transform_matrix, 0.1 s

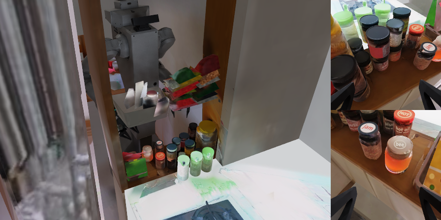R 299 -188 129, 72 42 -55, 50 -87 -1, 83. L 341 149 201, 79 -45 -41, -50 -87 -1, 84. Camera 1735 -724 1374, -73 39 -56, 48 88 0
right matrix: 0.479 0.499 0.722 0.299 0.267 -0.866 0.422 -0.188 0.836 -0.009 -0.548 0.129; gripper: 0.083
left matrix: 0.352 -0.501 0.791 0.341 -0.218 -0.865 -0.451 0.149 0.910 -0.014 -0.414 0.201; gripper: 0.084

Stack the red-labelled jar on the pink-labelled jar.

done
